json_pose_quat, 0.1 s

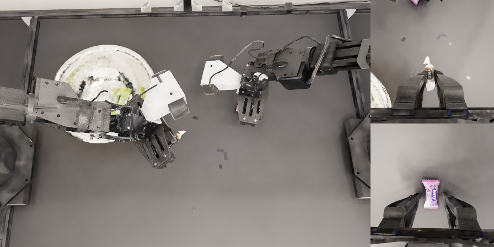R 139 -147 12, 0 -2 -100, 97 -23 1, 40. L 30 40 123, 9 -51 -85, -88 -44 17, 11. Camera -167 4 787, 33 1 -95, -2 -100 -2
{"right": {"position": [0.139, -0.147, 0.012], "rotation": [0.007, 0.785, 0.619, -0.004], "gripper": 0.040}, "left": {"position": [0.030, 0.040, 0.123], "rotation": [0.204, 0.830, -0.487, 0.177], "gripper": 0.011}}

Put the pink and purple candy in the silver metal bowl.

{"right": {"position": [0.137, -0.148, 0.009], "rotation": [0.010, 0.785, 0.619, -0.008], "gripper": 0.030}, "left": {"position": [0.050, 0.069, 0.114], "rotation": [0.197, 0.849, -0.458, 0.174], "gripper": 0.007}}
